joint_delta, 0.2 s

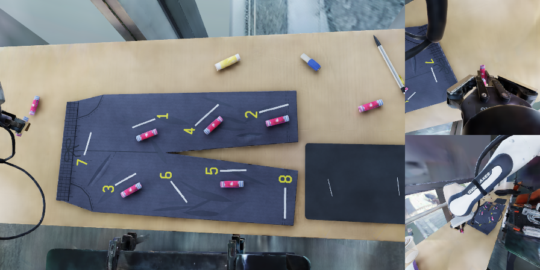R joints 47 56 -19 -76 20 129 43, 611 404 41, -1 0 -100, 32 95 -1, 13. Camera 454 -191 850, 17 18 -97, 5 -98 -17

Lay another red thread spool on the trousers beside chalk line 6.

R502465498450498519471487
